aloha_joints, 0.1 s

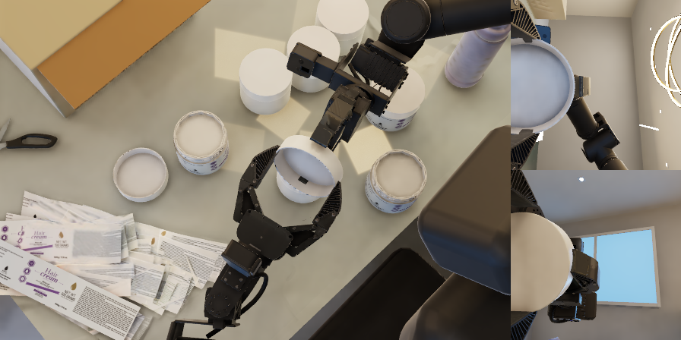R joints -61 -51 87 -94 -126 51 53, 296 16 303, -25 93 26, -7 25 -97, 108. L joints 2 54 -39 -123 38 -19 -27, 303 -11 303, 25 -95 18, -97 -26 0, 98. Camera 119 271 1214, 24 -22 -95, -68 -74 0
[0.037, 0.950, -0.679, -2.140, 0.668, -0.336, -0.478, 0.91, -1.062, -0.898, 1.520, -1.640, -2.206, 0.891, 0.918, 1.00]

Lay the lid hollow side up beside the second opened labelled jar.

[0.037, 0.950, -0.679, -2.140, 0.668, -0.336, -0.478, 0.53, -1.064, -0.910, 1.519, -1.621, -2.178, 0.909, 0.955, 1.00]
